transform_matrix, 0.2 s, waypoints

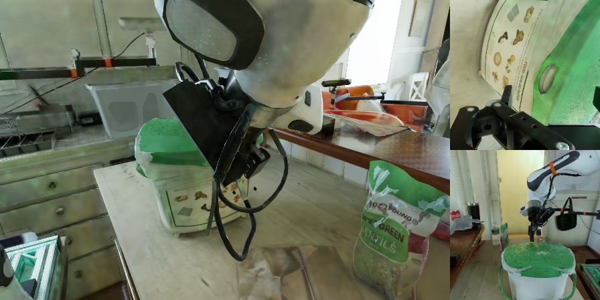R 449 -78 216, 2 74 -67, -29 64 71, 88. Camera 271 -499 386, 38 86 -35, 91 -42 -3
matrix: -0.957 -0.288 0.018 0.449 -0.179 0.643 0.745 -0.078 -0.227 0.710 -0.667 0.216; gripper: 0.088

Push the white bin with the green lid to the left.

matrix: -0.756 -0.653 -0.038 0.444 -0.495 0.534 0.685 -0.103 -0.427 0.538 -0.727 0.157
